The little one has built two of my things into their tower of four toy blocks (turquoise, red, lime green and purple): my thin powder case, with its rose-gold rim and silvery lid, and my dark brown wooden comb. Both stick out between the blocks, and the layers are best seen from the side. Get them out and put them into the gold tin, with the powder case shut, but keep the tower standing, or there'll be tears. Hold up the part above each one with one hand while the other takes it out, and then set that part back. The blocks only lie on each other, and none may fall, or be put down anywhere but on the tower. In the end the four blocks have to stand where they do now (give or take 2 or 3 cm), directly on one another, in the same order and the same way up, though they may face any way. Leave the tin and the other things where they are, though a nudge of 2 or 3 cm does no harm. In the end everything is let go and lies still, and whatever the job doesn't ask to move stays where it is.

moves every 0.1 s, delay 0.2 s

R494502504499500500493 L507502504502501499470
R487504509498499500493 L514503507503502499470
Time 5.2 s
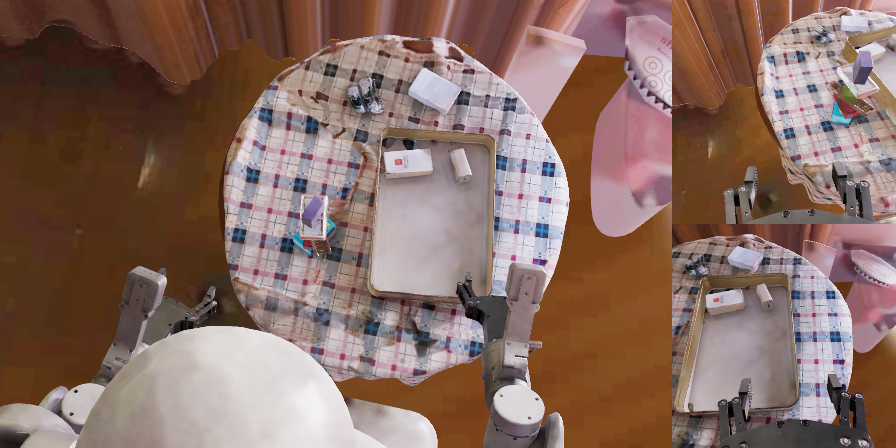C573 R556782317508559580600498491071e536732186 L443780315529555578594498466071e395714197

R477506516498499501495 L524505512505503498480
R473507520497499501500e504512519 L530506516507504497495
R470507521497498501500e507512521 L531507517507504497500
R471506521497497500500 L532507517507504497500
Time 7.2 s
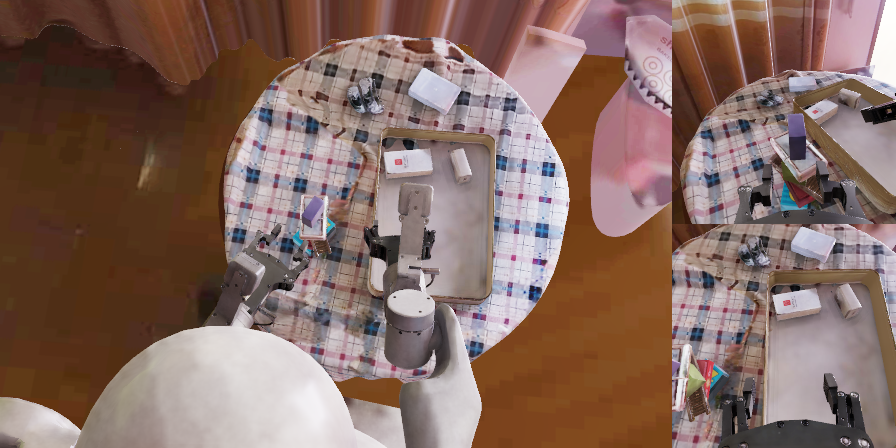C573 R522791340502570571600500497064e536744214 L480789335549526583586500449041e410738220

R498501501 L505500501
R499501501e509500504 L503500500
Re509500503 L502500500
Le497500503
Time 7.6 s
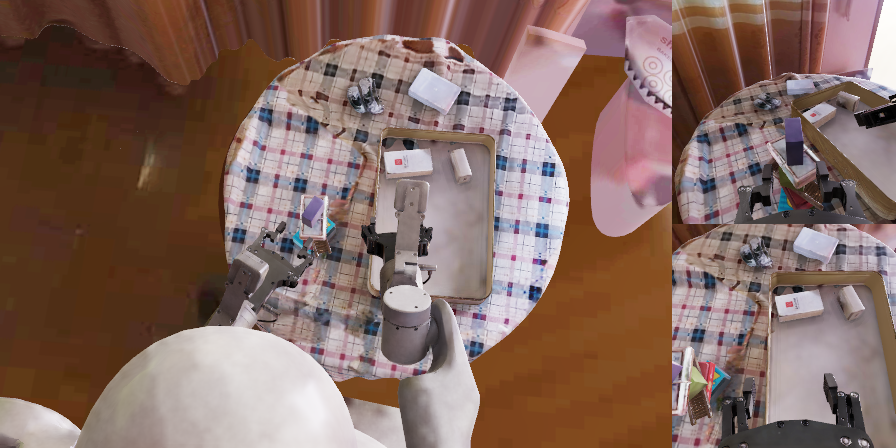C573 R521792341502571571600501497064e538744215 L481789336550525583586500449041e410739221

L502499500
hold
hold
hold
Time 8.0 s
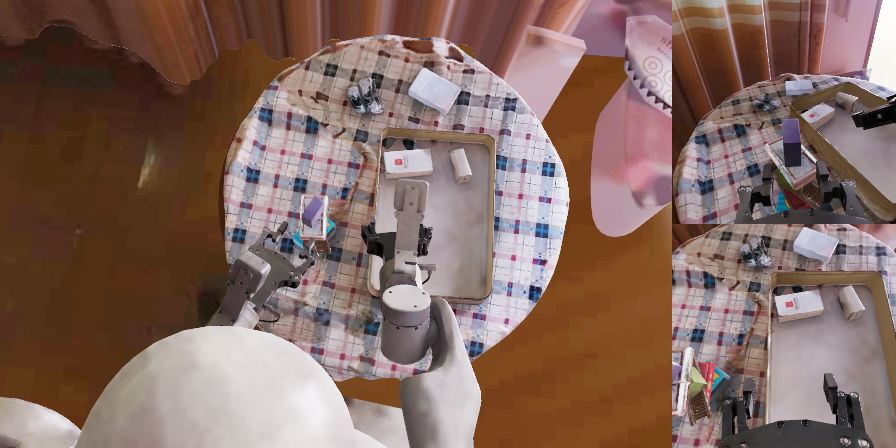C573 R521792341502570571600500497064e539744216 L482789336550525583586500448041e410739222

L504501507
L508502513
L510504516
L510504514
L508503512
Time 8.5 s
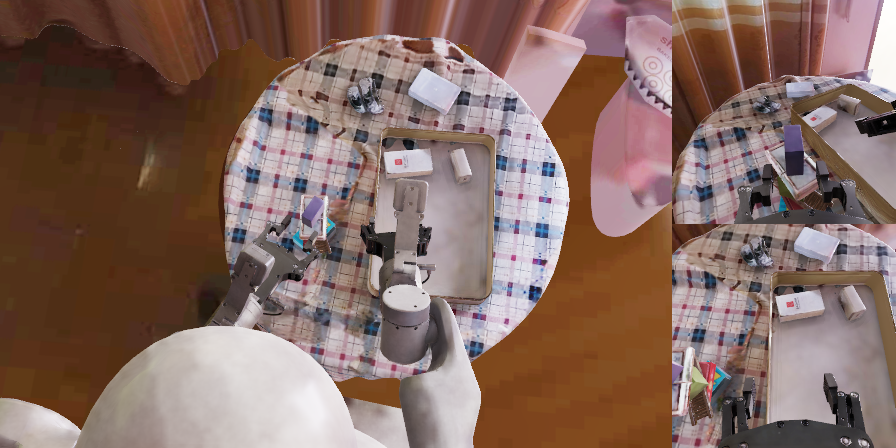C573 R521792341502570571600500497064e539744216 L484790340550524583586500449041e412741225

L507503509
L506503507e499503512
L505503506e497503512
L504503506
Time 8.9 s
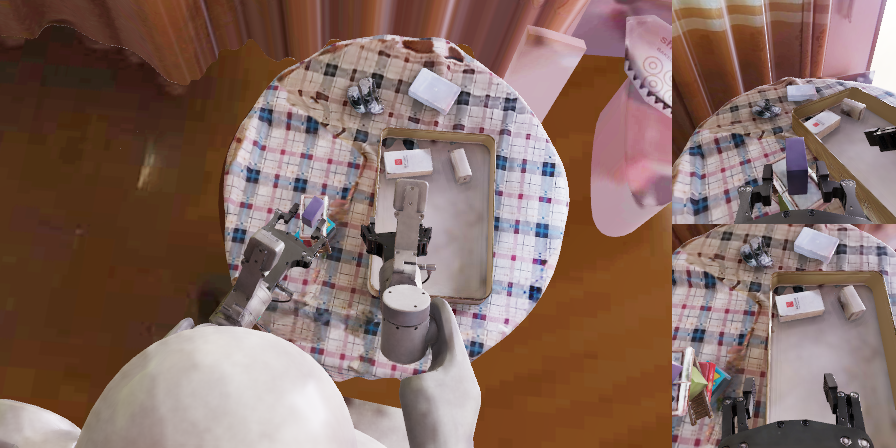C573 R521792341502570571600500497064e539744216 L487791344550524583586499449041e414742229

L503503505
L504503505
L503502504
L502501502
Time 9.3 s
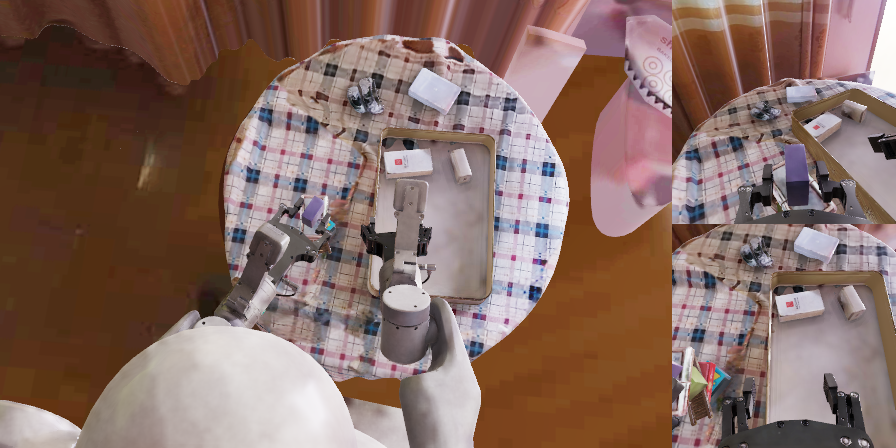C573 R521792341502570571600500497064e539744216 L488792347550524583586500448041e414743232

Le495500506
L501502500500500500494e495500505
L500502500501500501494
L500500500500500500488
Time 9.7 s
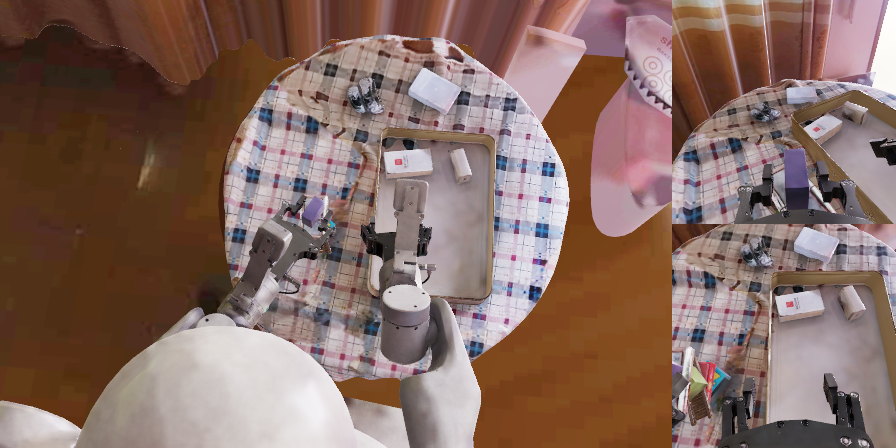C573 R521792341502570571600500497064e539744216 L489792347550524583586500449039e414743234

L500500500500500500488
L499500500500500500488
L500501500500500500488
L500500500500500500488
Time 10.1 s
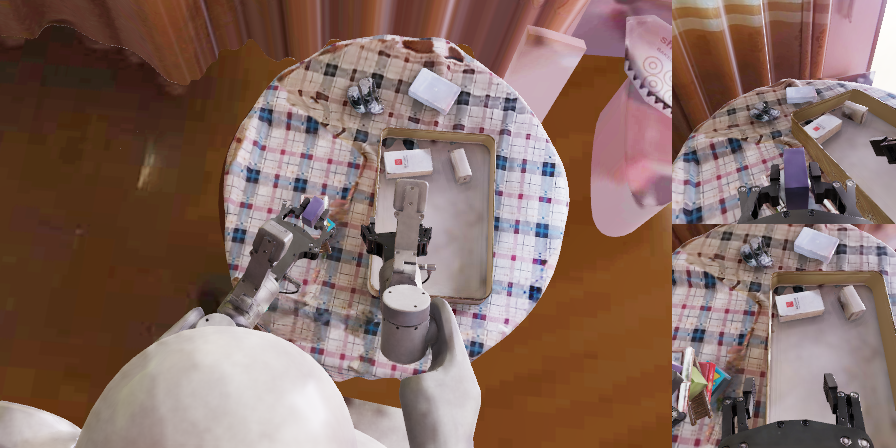C573 R521792341502570571600500497064e539744216 L489792347550524583586500448024e414743234

L500500500500500500489
L500500500500500500490
L500500500500500500494
L500499500500500500494
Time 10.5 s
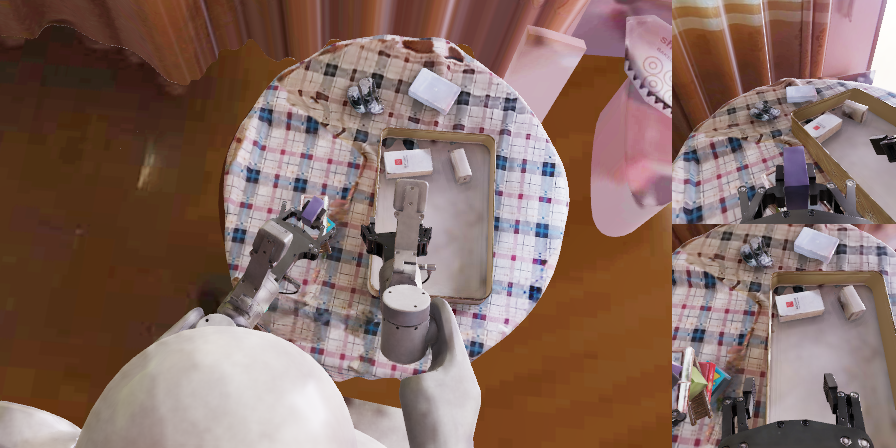C573 R521792341502570571600500497064e539744216 L489792347550524583586500448018e413743234

L500500500500500500494
L500500500500500500504
hold
hold
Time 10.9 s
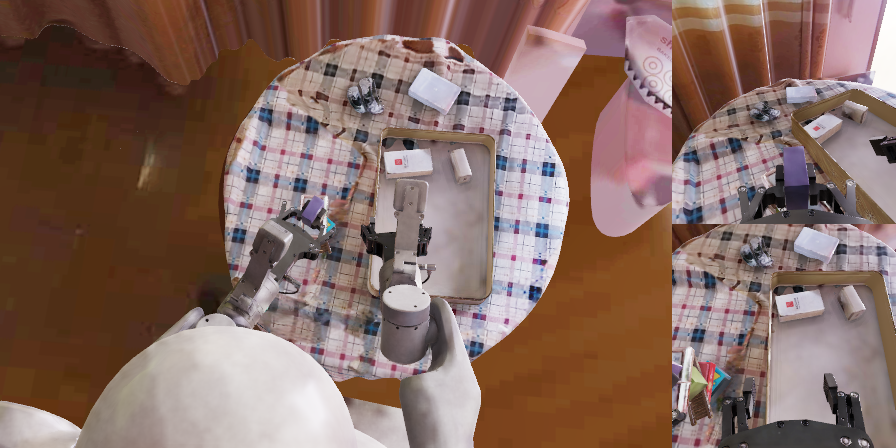C573 R521792341502570571600500497064e539744216 L489792347550524583586500448018e413743234

hold
L500497500
L500494500
R495500500 L499490500
R491500500 L499488499
R481499500e499501505 L493491500
R474499501e496501507 L487496501
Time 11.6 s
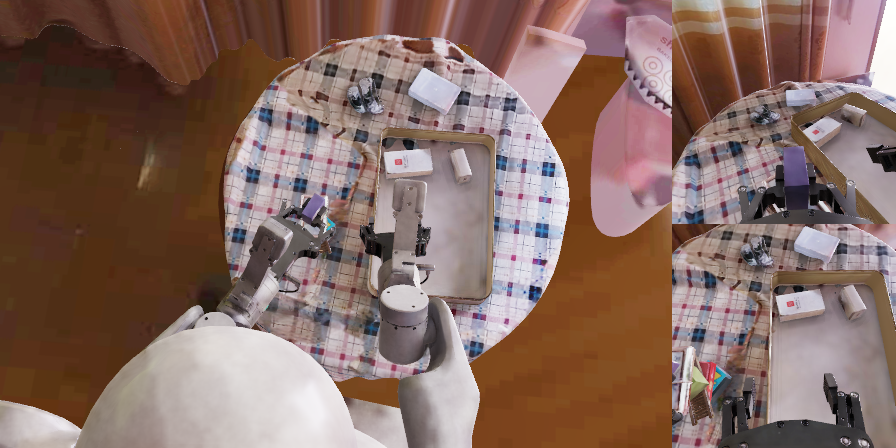C573 R519792341502570571600500497064e538744216 L489788347550524583585500448018e412743233

R469499501 L477499501
R468499501 L471500501
R467500501 L465500501
R470500501e493501511 L466500501
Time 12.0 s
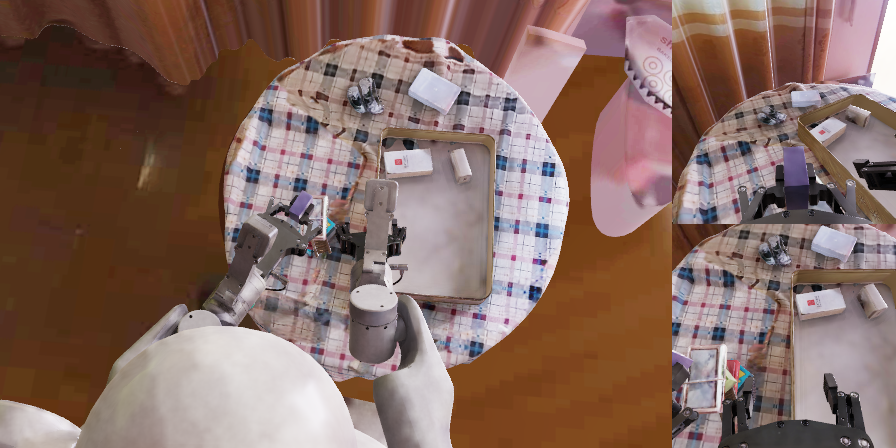C573 R508792341502570571600499497064e535744219 L481787348550524583586500448018e407741232

R480500501e503501510 L477500501
R484499502 L482500500
R484499501 L482499500
R482499500 L481500501
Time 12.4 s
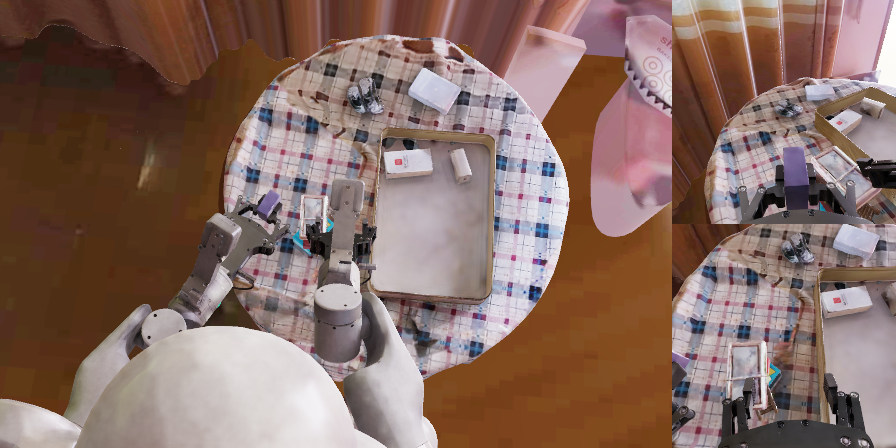C573 R499792341503570571600499497064e532745222 L471787348550524583586500448018e401739231

R486499501e503501510 L486500501
R489499501e508501511 L489500500
R492498502 L491500500
R492500500 L493500500
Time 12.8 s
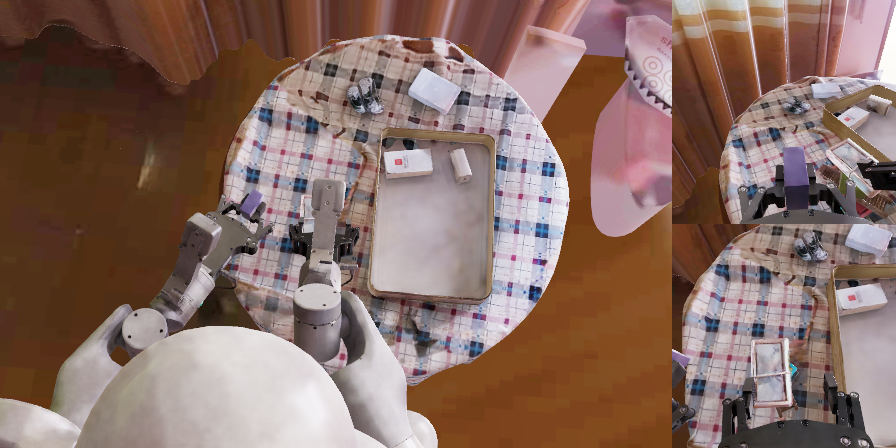C573 R493792341502571571600500497064e531745224 L465787348550524583586500448018e399738230

R492500500 L494499500
R493499501e507500510 L493499500
R494499501e510500512 L494499500
R497499502 L496499500
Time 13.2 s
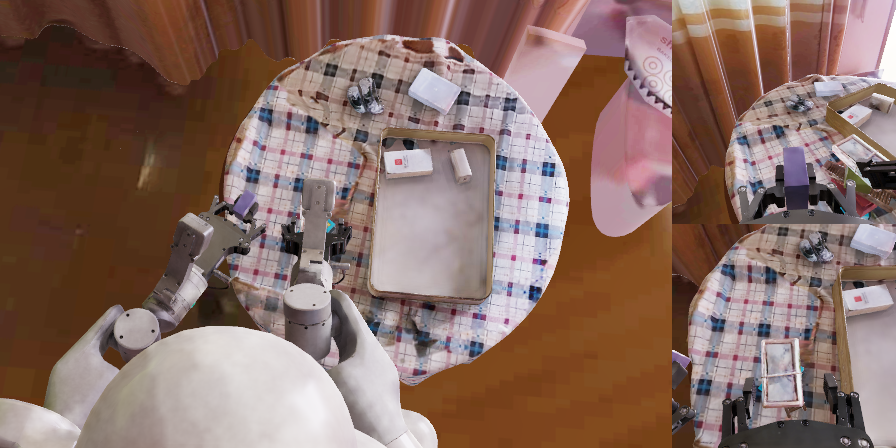C573 R489792341502571571600501497064e532745226 L463787348550524583586500448018e397737230

R497499501 L497499500
R498500500 L498499501
Re504500504
Re504500504
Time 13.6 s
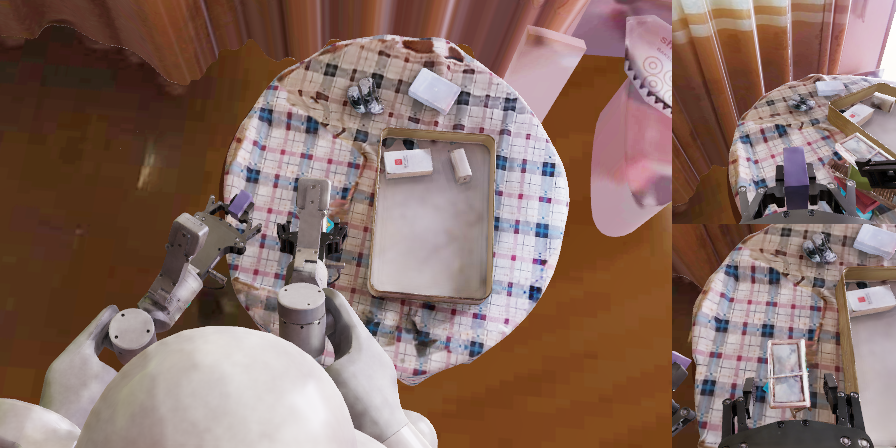C573 R489792341502570571600500497064e534745229 L462787348550524583586500448018e397737230

hold
hold
hold
hold
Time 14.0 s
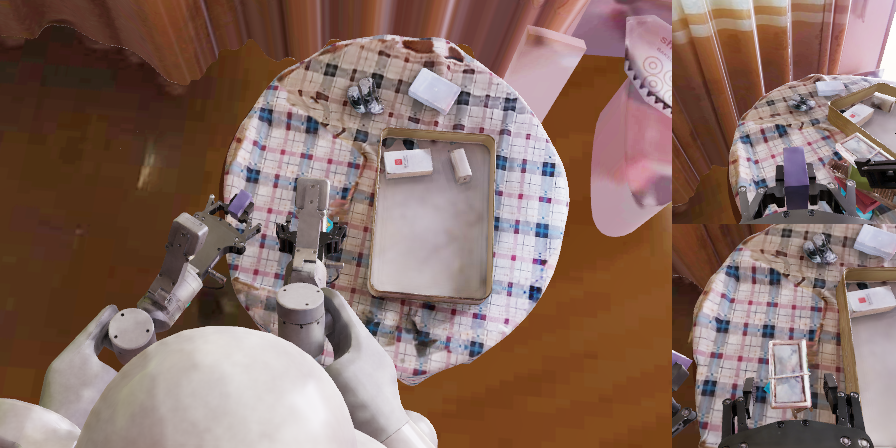C573 R488792341502570571600500497064e535745230 L461787348550524583586500448018e397737230

R500505504
R500510509
R501513515
R501513517499500501500e507498522
R502510513e510498520
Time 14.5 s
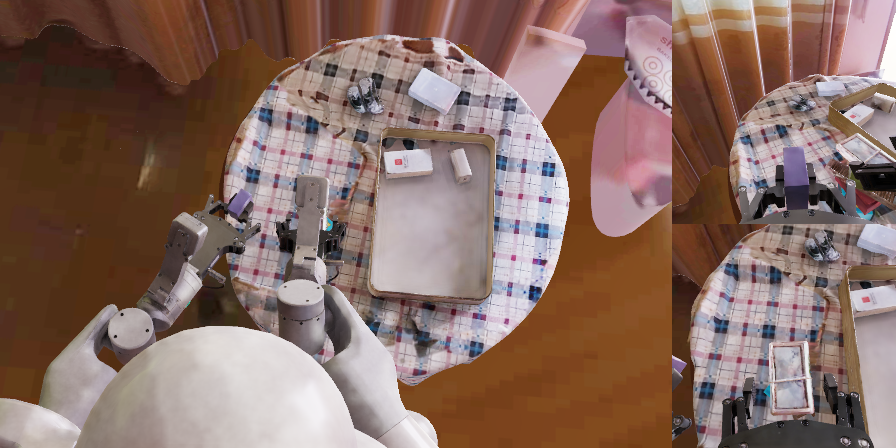C573 R488796344502571571600500498064e535745232 L461787348550524583586500448018e397737230

R503504510
R501503505
R500501503501499500494
R499499501501499500494e504499504
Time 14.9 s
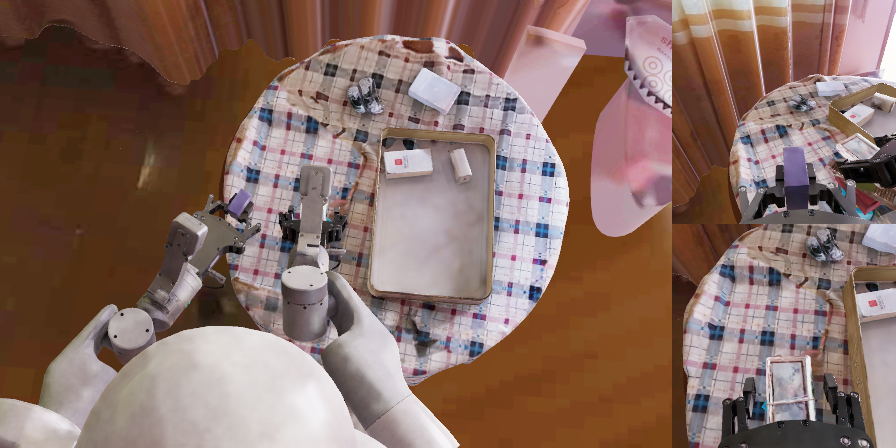C573 R489799348502571570600500497064e537744237 L461787348550524583586500448018e397737230

R500499500500500499488
R500499501500500499488
R499499501500500500488
R500500501500500500488
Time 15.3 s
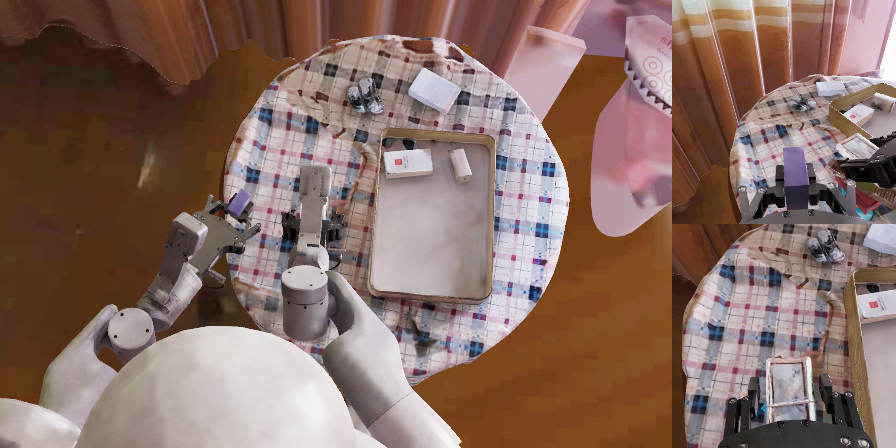C573 R489799348501571570600500498051e537744238 L461787348550524583586500448018e397737230

R501500500500500500488
R501500500500500500488
R500500500500500500494
R500500500500500500494
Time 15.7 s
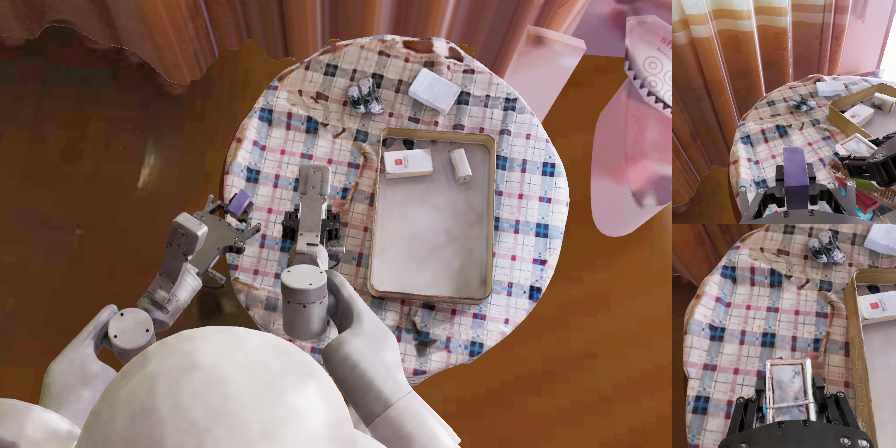C573 R489799348501571570600500498043e537744238 L461787348550524583586500448018e397737230

R500494500500500500494
R500488500500500500504
R500484501
R500484500
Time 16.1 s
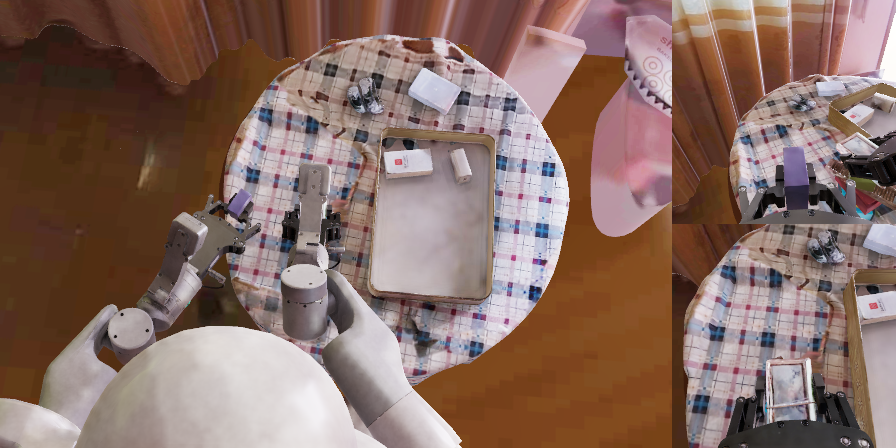C573 R489796348501571570600500498043e538744239 L461787348550524583586500448018e397737230

R500490500e507499504
R500497500e507499505
R501498502
hold
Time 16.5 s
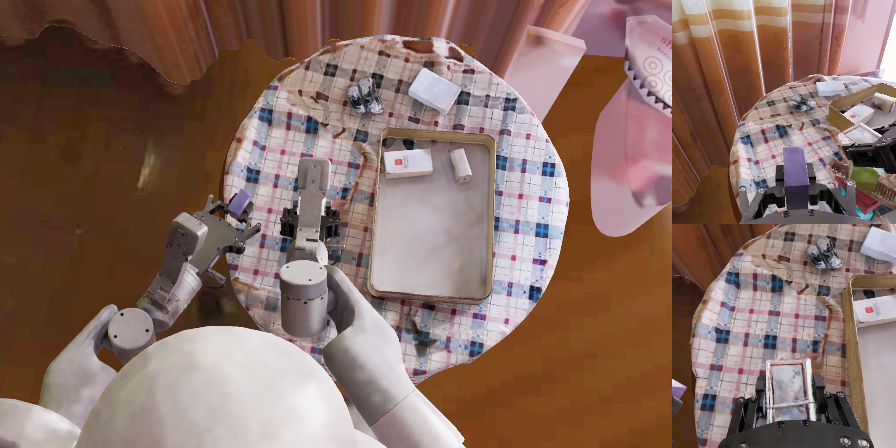C573 R489793348501571570600500498043e539744239 L461787348550524583586500448018e397737230

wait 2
R508500501 L503501500
R516502502 L507501499
R527504504 L514502499
R533505505 L518503499
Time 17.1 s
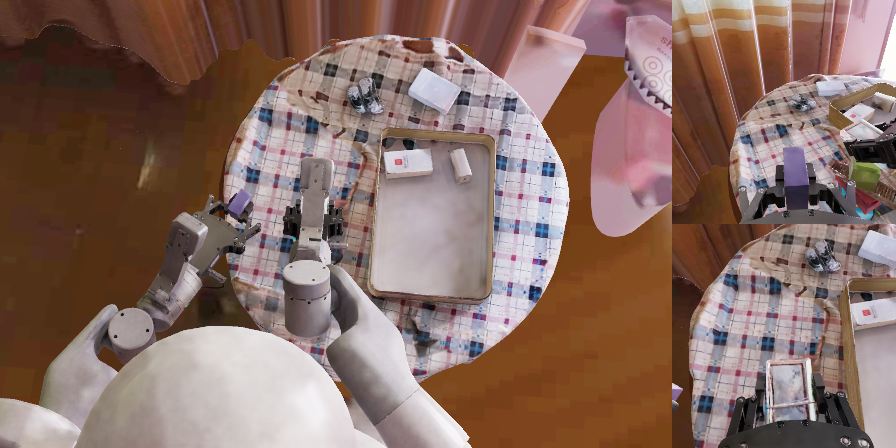C573 R492793349501571570600500498043e542743239 L462787348550524583586500449018e398737230

R536506505 L518503499
R536506505 L520504499
R536505506 L523504499
R537505506 L525504499
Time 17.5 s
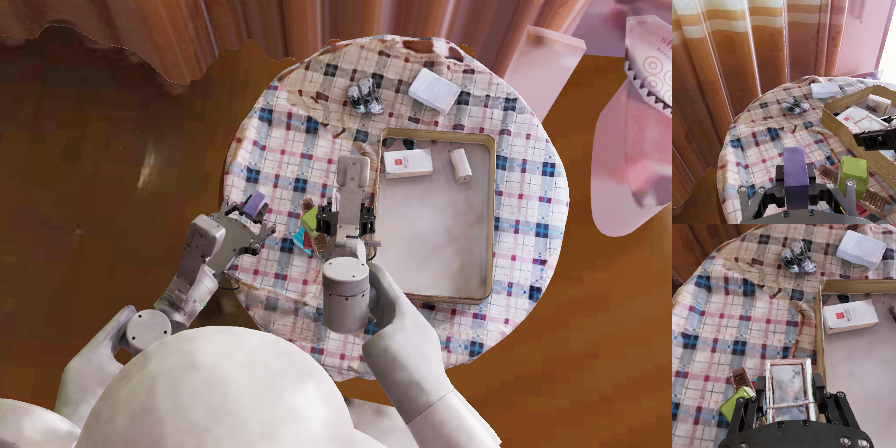C573 R505796350501571570600500498043e550742238 L469788348550524583586500449018e401739231

R524503504 L517503500
R524503504 L517503500
R530505504 L520504499
R540506505 L525504498
